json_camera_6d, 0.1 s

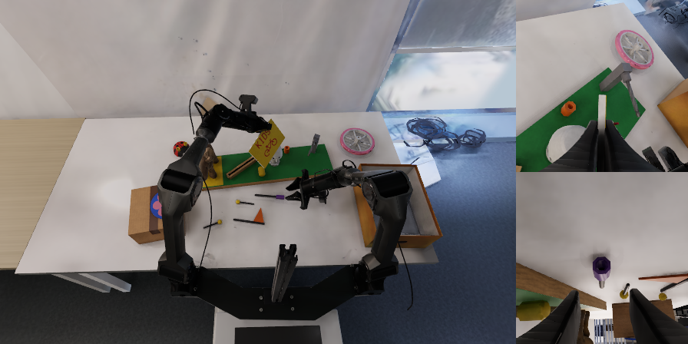R 124 84 1040, -72 30 62, -12 83 -55, 37. L 33 -166 969, 72 2 69, 66 25 -70, 5. Camera 966, -1 -55 -84
{"right": {"position": [0.124, 0.084, 1.040], "rotation": [0.679, 0.473, 0.561, -0.123, 0.827, -0.548], "gripper": 0.037}, "left": {"position": [0.033, -0.166, 0.969], "rotation": [0.191, -0.967, -0.168, 0.664, 0.254, -0.703], "gripper": 0.005}}

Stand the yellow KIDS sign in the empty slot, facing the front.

{"right": {"position": [0.124, 0.084, 1.040], "rotation": [0.679, 0.473, 0.561, -0.123, 0.827, -0.548], "gripper": 0.037}, "left": {"position": [0.002, -0.162, 0.978], "rotation": [0.457, -0.864, -0.213, 0.692, 0.496, -0.525], "gripper": 0.000}}
